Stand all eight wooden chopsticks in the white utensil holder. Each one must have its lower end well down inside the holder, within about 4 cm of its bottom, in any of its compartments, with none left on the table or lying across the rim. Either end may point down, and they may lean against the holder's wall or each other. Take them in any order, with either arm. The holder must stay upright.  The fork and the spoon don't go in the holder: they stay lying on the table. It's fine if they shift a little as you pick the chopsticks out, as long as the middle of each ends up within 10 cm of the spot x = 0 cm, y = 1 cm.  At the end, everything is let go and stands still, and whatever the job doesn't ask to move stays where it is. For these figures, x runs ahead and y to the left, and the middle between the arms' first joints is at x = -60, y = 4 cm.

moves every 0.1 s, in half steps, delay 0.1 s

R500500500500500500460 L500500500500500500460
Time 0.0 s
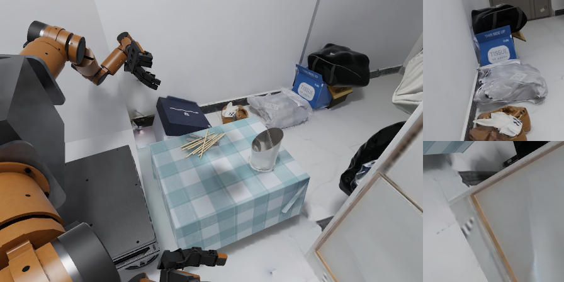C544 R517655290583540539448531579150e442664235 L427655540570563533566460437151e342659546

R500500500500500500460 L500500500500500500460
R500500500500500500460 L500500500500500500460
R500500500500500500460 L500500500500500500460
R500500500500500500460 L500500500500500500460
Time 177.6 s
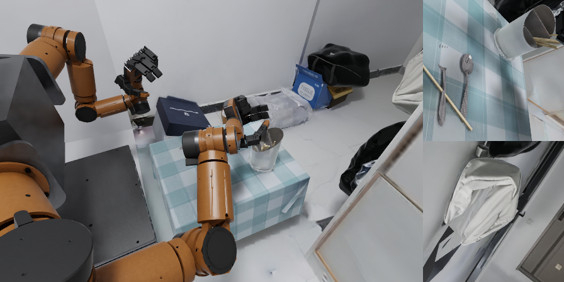C544 R556634419599490507508518402026e505633299 L443621451560550438565424501084e348672480

R463506526509492507500e494506503
R445510538513488511500e492510503
R430512549514484516500e489510507
R420510551518482518500e485514508
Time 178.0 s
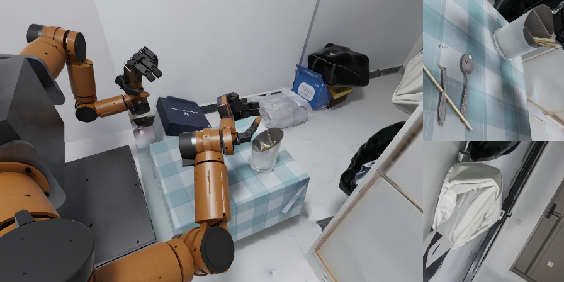C544 R543635429599499517516530406026e502635300 L443621451560550438565424501084e348672480

R405508554522482523500e483518508
R395506555525482527500e481518508
R392502552529482531500e479520508
R394498545530486536500e475522509
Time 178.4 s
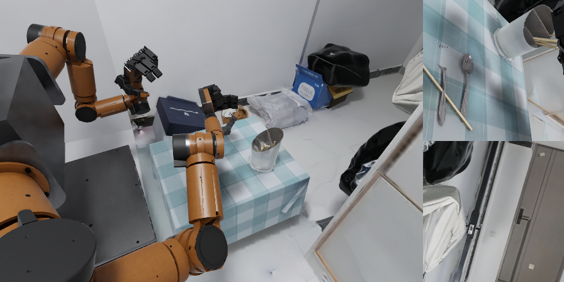C544 R523636439595513530520550416026e499639302 L443621451560550438565424501084e348672480

R397496539530488540500e473522509
R404494532530492542500e473522511
R417494523529496545500e469524511
R430500516527500545500e469522509
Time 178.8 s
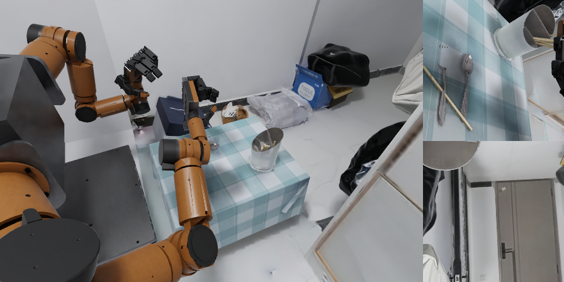C544 R501633447583536541501574433026e492644304 L443621451560550438565424501084e348672480

R445508510525506549500e463528510
R458516501521510551500e463526508
R468530494517514550500e465524506
R477544489510518551500e465520506
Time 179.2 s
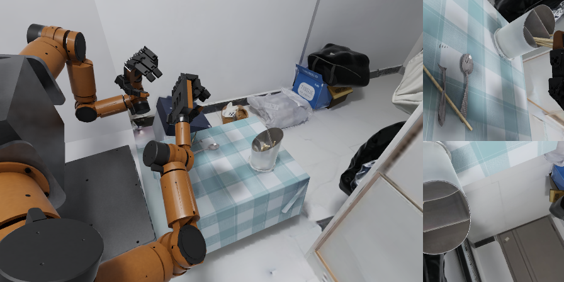C544 R494637447571557542470578446026e486648306 L443621451560550438565424501084e348672480

R484558482506520551500e465520506
R487572476503522549500e465520504
R487584470499524546500e465518504
R484590466493524544500e465516504
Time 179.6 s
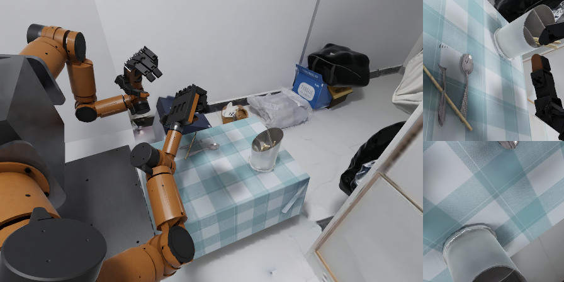C544 R491651442552579533434561457026e478652307 L443621451560550438565424501084e348672480

R480594460490524539500e467514504
R475596455488524537500e470512503
R473594453486522533500e472510503
R471586453485520528500e474510501
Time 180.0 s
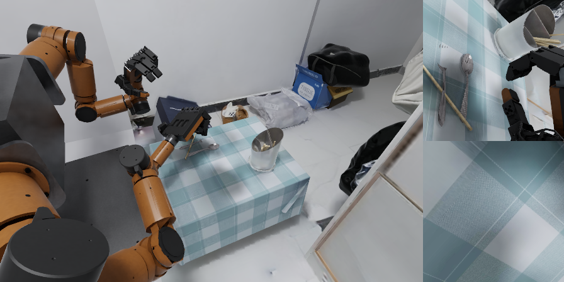C544 R487672432532593517413536467025e472655307 L443621451560550438565424501084e348672480

R471576453483516522500e478508502
R470564458486514519500e482506500
R476550465490512515500e484506500
R481536474493506511500e490504499
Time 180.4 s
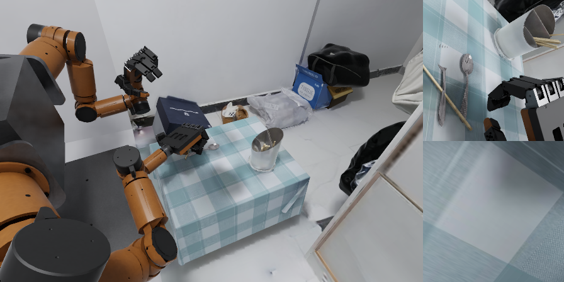C544 R481686423519598504405519474025e468656308 L443621451560550438565424501084e348672480

R490522485495504506500e496502500
R496506496e496500502
hold
hold
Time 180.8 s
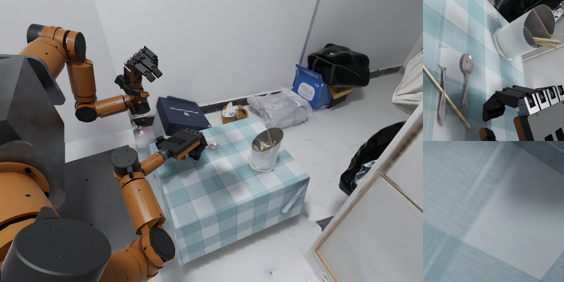C544 R480689421516599502404516476025e466657308 L443621451560550438565424501084e348672480

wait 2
R498512502
R495524506
R494518503
R493516505e510486515
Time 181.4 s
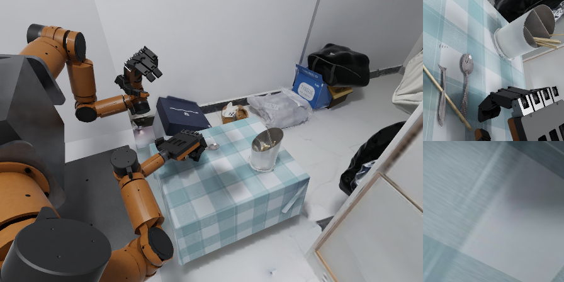C544 R479692421516599502404516476025e466656309 L443621451560550438565424501084e348672480

R493522509e510482521
R497514508
R498508502
R502504502
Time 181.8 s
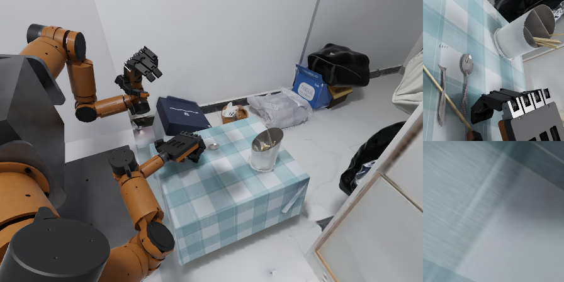C544 R478695423516599502404516476025e467654311 L443621451560550438565424501084e348672480

R506502503e517486510
R512500499e525484511
R520498498
R522498498500504500500
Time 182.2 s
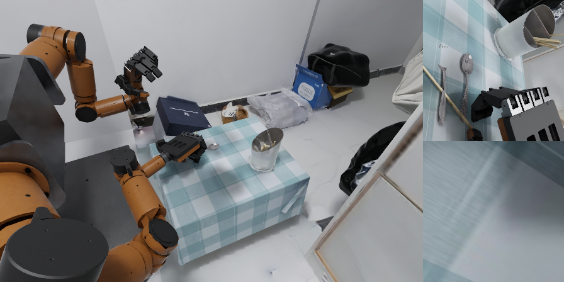C544 R481696423516599502404516476025e469653312 L443621451560550438565424501084e348672480

R522500498
R520500498500504500500
R514500498e513486511
R512500501e517482514
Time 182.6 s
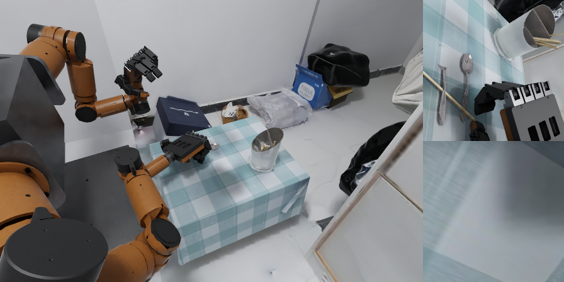C544 R484696422516599502404516479025e471651313 L443621451560550438565424501084e348672480

R516498502498502500500
R516498500
R514498502500502500500
R514500502
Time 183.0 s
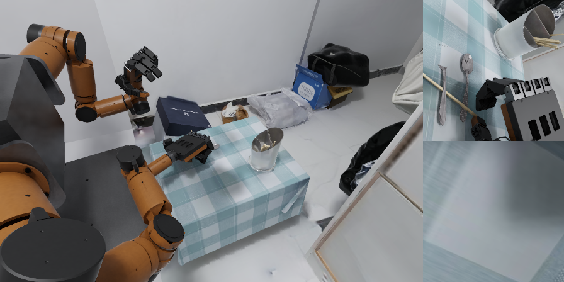C544 R488695422516599501403516480025e473649314 L443621451560550438565424501084e348672480

R510500501500502500500
R508500499
R506500501e507488509
R508500501500502500500e507486511
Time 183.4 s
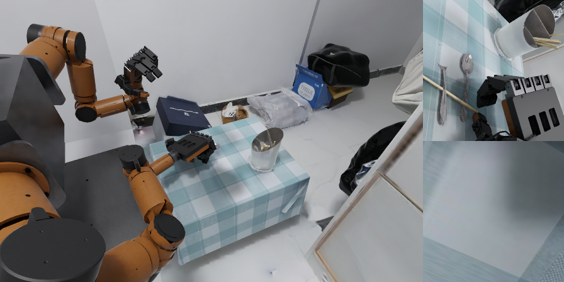C544 R489696423515599501403515481025e473649314 L443621451560550438565424501084e348672480

R510498503
R506500503
R506500501500502500500
R506500501
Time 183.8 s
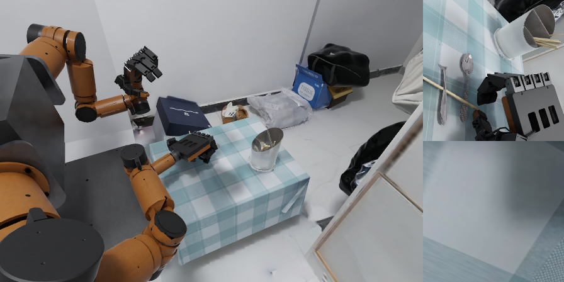C544 R491696423516599500403516482025e474647316 L443621451560550438565424501084e348672480

R504500500
R504500500
R506500501
R506500501500502500500
